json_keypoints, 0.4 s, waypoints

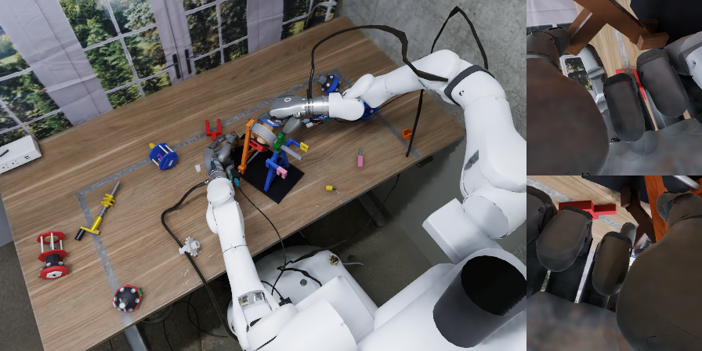R 585 -111 94, 9 50 -86, -93 -27 -26, 27, tips -58 -135 235, -56 -171 236, -24 -130 145, -1 -129 144, 15 -131 138. L 642 -17 94, 33 -94 0, 58 20 -79, 13, tips -51 157 218, -52 179 219, -26 152 124, -7 162 127, 13 158 114. Camera -15 290 1093, 42 -27 -87, -54 -84 0
{"right": {"points": [574.7, -171.8, 196.7, 607.0, -104.8, 99.6, 563.3, -117.8, 87.5], "thumb": [-57.8, -135.4, 235.3], "index": [-56.0, -170.9, 235.7], "middle": [-24.3, -130.2, 144.8], "ring": [-1.3, -129.1, 144.3], "little": [15.1, -131.5, 138.4]}, "left": {"points": [603.2, 96.5, 94.1, 652.1, -13.5, 80.5, 632.8, -20.3, 106.9], "thumb": [-51.4, 157.2, 218.4], "index": [-52.5, 179.3, 219.0], "middle": [-25.7, 152.1, 124.4], "ring": [-7.4, 162.0, 127.1], "little": [13.5, 157.7, 113.7]}}

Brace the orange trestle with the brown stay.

{"right": {"points": [574.8, -171.9, 196.6, 608.0, -104.7, 99.8, 562.4, -118.2, 87.2], "thumb": [-57.8, -135.6, 235.2], "index": [-55.9, -170.8, 235.6], "ring": [-1.3, -129.1, 144.4]}, "left": {"points": [601.1, 95.9, 93.9, 646.3, -15.4, 85.2, 634.3, -19.7, 100.6], "thumb": [-51.6, 156.8, 218.6], "index": [-52.6, 179.5, 219.1]}}
